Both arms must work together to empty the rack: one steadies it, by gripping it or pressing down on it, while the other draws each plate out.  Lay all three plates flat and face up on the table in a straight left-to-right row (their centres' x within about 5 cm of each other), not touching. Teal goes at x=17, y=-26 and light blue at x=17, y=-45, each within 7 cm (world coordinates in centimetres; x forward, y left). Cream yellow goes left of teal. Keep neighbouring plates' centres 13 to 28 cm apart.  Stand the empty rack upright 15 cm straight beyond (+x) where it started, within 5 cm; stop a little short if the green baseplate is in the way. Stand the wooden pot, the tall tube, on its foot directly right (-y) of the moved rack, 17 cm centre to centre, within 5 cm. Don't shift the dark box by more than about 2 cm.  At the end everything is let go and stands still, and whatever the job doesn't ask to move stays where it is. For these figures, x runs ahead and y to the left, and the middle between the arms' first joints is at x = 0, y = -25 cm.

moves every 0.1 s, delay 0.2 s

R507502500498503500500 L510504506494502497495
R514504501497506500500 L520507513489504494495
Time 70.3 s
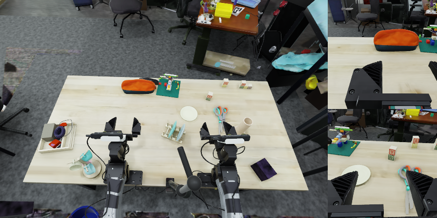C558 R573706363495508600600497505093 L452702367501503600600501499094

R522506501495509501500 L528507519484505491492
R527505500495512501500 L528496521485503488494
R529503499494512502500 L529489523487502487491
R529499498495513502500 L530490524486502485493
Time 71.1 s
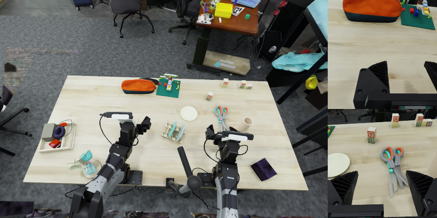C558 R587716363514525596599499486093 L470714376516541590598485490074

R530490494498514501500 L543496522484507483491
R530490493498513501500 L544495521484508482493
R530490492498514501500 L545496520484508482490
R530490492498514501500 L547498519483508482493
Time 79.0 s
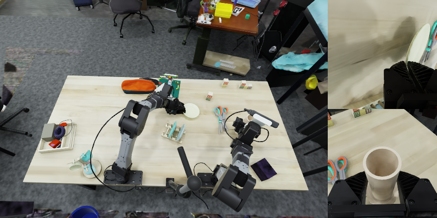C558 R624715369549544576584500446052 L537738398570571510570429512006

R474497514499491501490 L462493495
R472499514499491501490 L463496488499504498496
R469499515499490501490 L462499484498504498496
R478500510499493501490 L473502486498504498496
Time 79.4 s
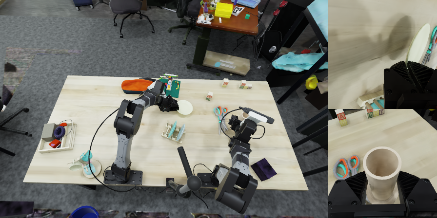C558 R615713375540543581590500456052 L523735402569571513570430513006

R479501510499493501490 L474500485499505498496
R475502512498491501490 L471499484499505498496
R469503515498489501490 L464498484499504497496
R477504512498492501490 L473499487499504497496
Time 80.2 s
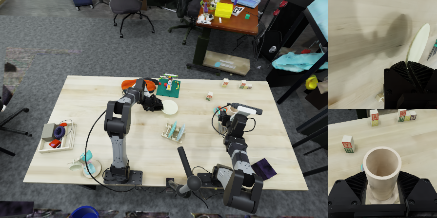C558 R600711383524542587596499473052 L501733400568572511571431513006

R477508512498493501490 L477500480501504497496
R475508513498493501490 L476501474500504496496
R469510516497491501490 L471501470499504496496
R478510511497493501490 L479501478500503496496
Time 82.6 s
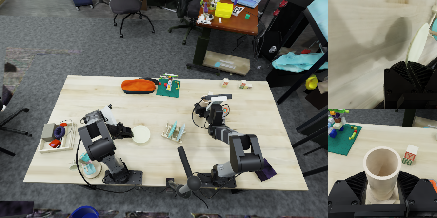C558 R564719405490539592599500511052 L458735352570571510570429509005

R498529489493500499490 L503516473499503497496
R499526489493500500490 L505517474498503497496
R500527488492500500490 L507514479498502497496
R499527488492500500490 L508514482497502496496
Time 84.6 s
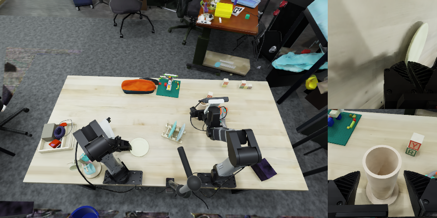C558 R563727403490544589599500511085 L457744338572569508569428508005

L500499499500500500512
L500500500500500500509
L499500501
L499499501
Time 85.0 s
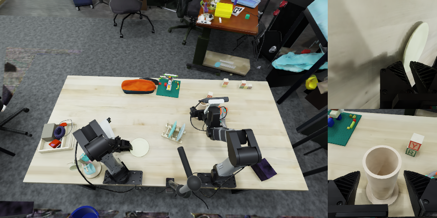C558 R563727403490544589599500511085 L457744338572569507569428508016

hold
R502491488 L489498499
R504483475 L479497498
R503479479 L481497499
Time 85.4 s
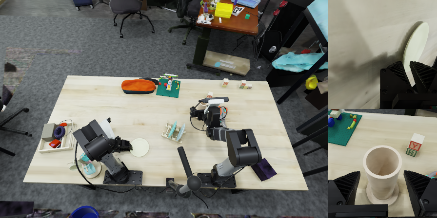C558 R563728402490545589599500511085 L457745337572569508568427509016

R501466481505500500505 L484493504506504503500
R501469475503500500505 L490488503509507502500
R501469473503501500500 L490486504510507501500
R496468478500504500495 L490480506516509502500
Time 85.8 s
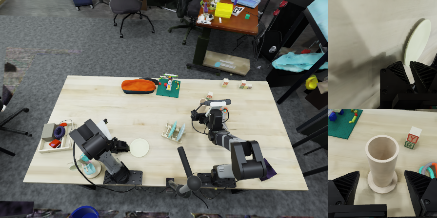C558 R564724392490548587599500512090 L453743336574567507567426508016

R493474480494508499495 L491474507520512502500
R492471485493513499491 L497473510524514502500
R493455495497517500493 L501476515528515502500
R494452497497520500490 L508480518528514501505
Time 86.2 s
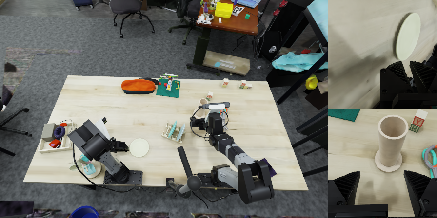C558 R560724382490559580599499513084 L453738335576564508565424495016

R494455495496521500493 L513483520529514500505
R493459495496522500491 L520485522528514499500
R491465494495522500493 L525487522528513498500
R489469493495522501490 L530489522527513497500
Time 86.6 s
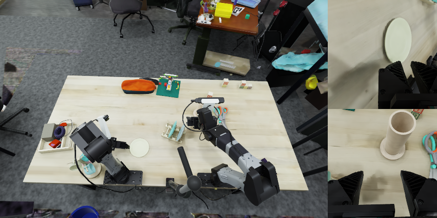C558 R553716375503572569600495501069 L456734338578561511561429464021

R486470492496522501493 L532489521526512496500
R485473493496522502491 L534490522525512495500
R484476494496521502494 L536490523525511495500
R484480494496521503491 L536489521524511494500
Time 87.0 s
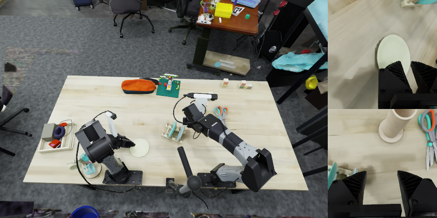C558 R548713368517583553598488487056 L465734344581558512551441438021

R483483494495520502493 L534488519523510493500
R482485493495519502490 L531489517522510492505
R479488491494518503493 L530489515522511492505
R477491488492518504491 L531490513521512492500
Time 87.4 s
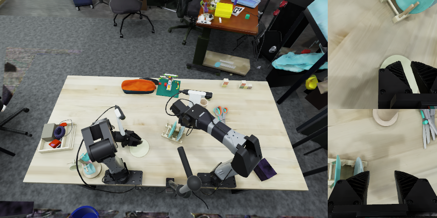C558 R544711363529588537594481472044 L475735349584553513539458418023

R475494487491518503493 L531492512520512493500
R476496487491516503490 L531494510518512492500
R477497488493514503493 L528494508514510492500
R481496489495512503500 L524494505511508493500
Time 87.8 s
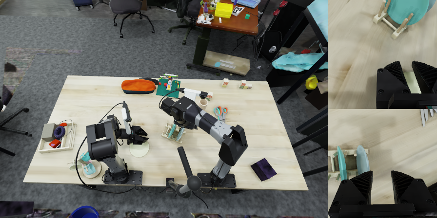C558 R537711357535592519588475461031 L483735355587547513525480405025

R487494495498508503500 L516493502506505494500
R492493499501505502500 L514493500503504494500
R496492502502503502500 L514495502503504494500
R498492503502502501500 L515495502504505494500
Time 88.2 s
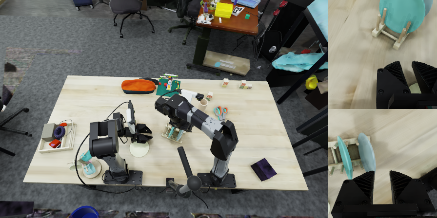C558 R533712354534594509585473455028 L488735356589544511518490402025

R499492503 L514495501504504495500
R499492504 L513494502504504495500
R499494504 L513494501503504495500
R500496503 L512494500502503495500
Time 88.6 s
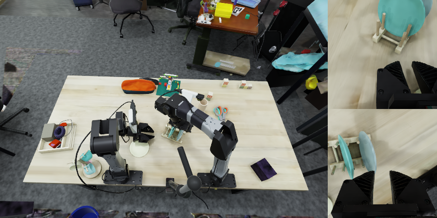C558 R532711354533594509585474453028 L491736358590543510513497401025

R501498502 L509494500500502495500
R502499502 L507494498498501495500
R502499502 L506494497497501495500
R501499501 L506493497498501496500
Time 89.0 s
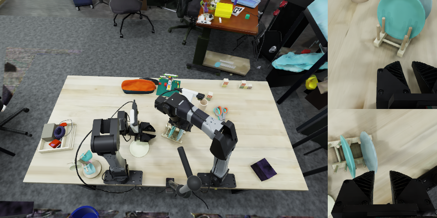C558 R532710354533594509584475453028 L493736359590541510510501401025

L506493498498501496500
L506493498498501496500
L504494499498500496500
L503496500
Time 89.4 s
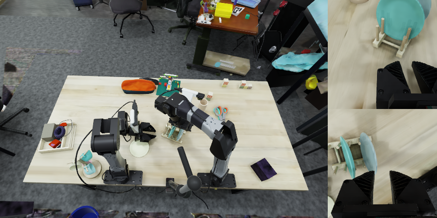C558 R532710354533594510584475453028 L493736358591541509510501400025

L501497500
hold
hold
hold
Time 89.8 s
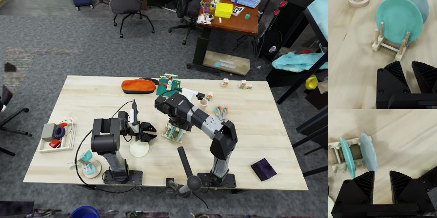C558 R532710355533594510584475453028 L494734358592538508510499400025

hold
R498512499 L511505502
R495525498501499501500 L522510503
R498533497 L527512498496500501500
R505533494 L525512495489498501500
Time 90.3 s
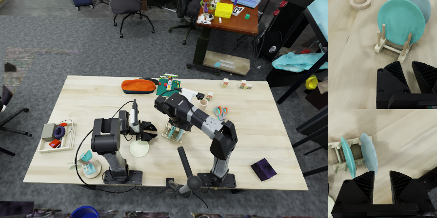C558 R531711355532594511585476453028 L496735360592537510508505400025

R509527496 L521512498489497502500
R512525498 L520512499490496503500
R511517497 L511512499491495503500
R510508497 L503511499492495503500
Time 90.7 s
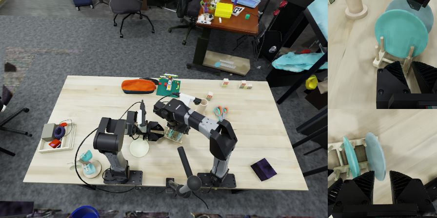C558 R530721355532594512585477453028 L506736360593535507505506400025

R508503499 L497510500494495503476
R507502499 L497507501497497503476
R507502499 L497506501499498503493
R507502499 L497506501499498503495
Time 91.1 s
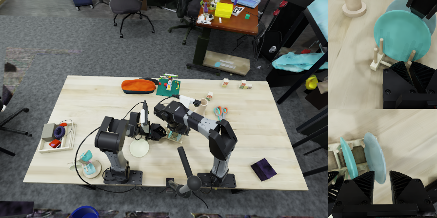C558 R531723354533594511585476453028 L508737359593536506507499400008

R506501499 L498506501499498503495
R503499500 L498506501499498503495
R502497500501500501472 L496508501499498503495
R500497500501500501472 L494511501499498503495
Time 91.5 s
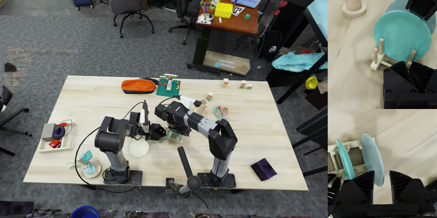C558 R533725354534593510585474454028 L508737359593536507507499400007

R500498500500500501493 L495510500499498503495
R503501499 L496510500499498503495
R503492498 L496510500499498503495
R504482497 L496510499499498503495
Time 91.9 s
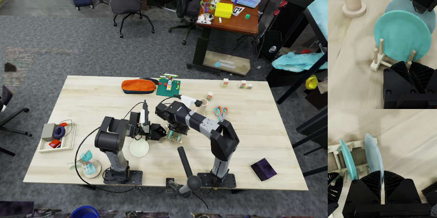C558 R532724355531594512586478453005 L508737359593536506507500400007

R505471498500500501496 L496510499499498503495
R505466499502501503496 L495510501499498503495
R505470500503501504496 L495510501498498503495
R504472501503501504496 L495510502499498503495
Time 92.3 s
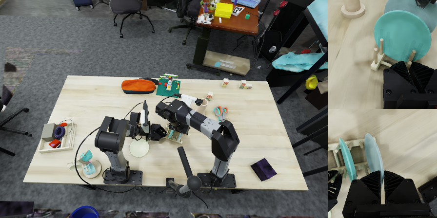C558 R533719353531594511586477455005 L509737359593535506506500400007

R503476503503501504496 L495509502499497503495
R501478504504501505496 L495509502498497503495
R499479504504501506496 L495510502498497503495
R497479504504500506496 L495509502498497503495
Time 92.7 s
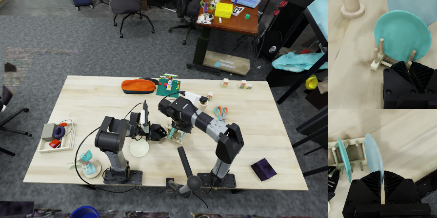C558 R535713352530595511586478454005 L509737359594535506506500400007

R495481504504500506496 L495510502498497503495
R495482503503500505496 L495510502498497503495
R496482503503500505496 L495510502498497503495
R495483503503500506496 L495510502498497503495
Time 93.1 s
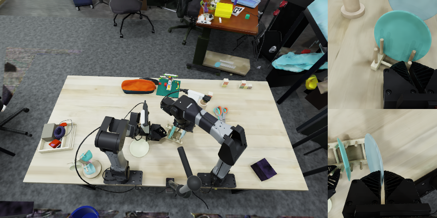C558 R537709352528595512586481453005 L509737359594535506506500400007

R494485503503500506496 L495510502498497503495
R494488503502500505496 L495510502498497503495
R493490503502500504496 L495510502498497503495
R493491503502500504496 L495510502498498503495
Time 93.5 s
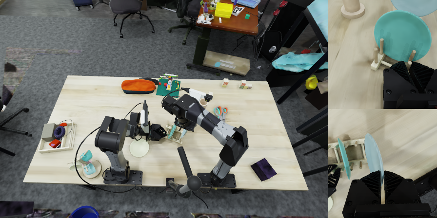C558 R537707353527595514586482453005 L509737359594535506506500400007

R493491503502500504496 L495510502498497504495
R493492503502500504496 L495509502499497504495
R494494501501500504496 L495510502499497504495
R496496500 L495510502499497504495
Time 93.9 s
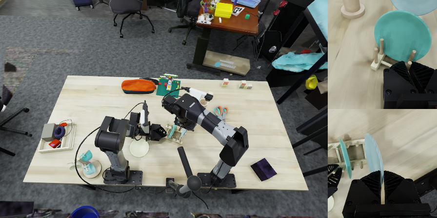C558 R536706353526596515586484452005 L509737359594535506506500400007

R497498499 L495510502499497504495
R499498499 L495510502499497504495
R499499500 L495510502498497504495
R500500500 L495510502498497504495
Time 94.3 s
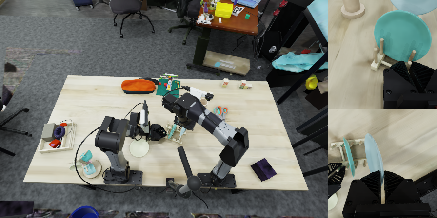C558 R536705353524596515587486452005 L509737359594535506506500400007

L495510502499497504495
L495509502499497504495
L495510502499497504495
R512502496500497505496 L495510502499497504495
R523504491500494512496 L495510502498497504495
R535509484500491516496 L495510502499497504495
R538514480498488518496 L495510502499497504495
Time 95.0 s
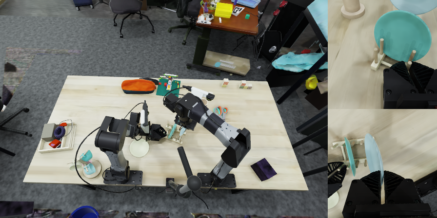C558 R538704353516597517588494452005 L509737359594535506506500400007

R524516482496488511496 L495510502498497504495
R519522482495485512496 L495510502498497504495
R518529483495484515496 L495509502499497504495
R515525483495487512496 L495510502499497504495
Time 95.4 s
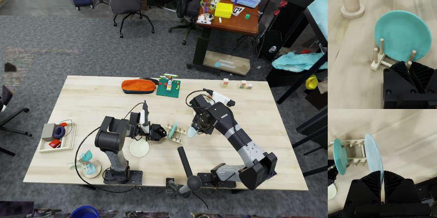C558 R550704350500598522589510456005 L509737359594535506506500400007

R510524484496484515496 L495510502499497504495
R510527486498482519496 L495510502499497504495
R516535483497482522496 L495510502498497504495
R511535482499479525496 L495510502498497504495
